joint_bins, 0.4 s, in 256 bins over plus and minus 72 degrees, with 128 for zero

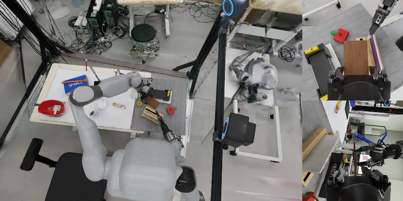R joints -94 68 18 124 -88 8 -2, 402 -55 167, 86 50 -13, 3 19 98, 33. L joints -47 -66 97 -81 -50 3 55, 490 6 160, -14 -37 -92, -87 49 -7, 68. Camera 62 -32 1294, 36 2 -93, 10 -99 1

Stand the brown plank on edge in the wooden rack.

138 132 124 123 126 128 124 93 128 128 128 128 128 128 128 77
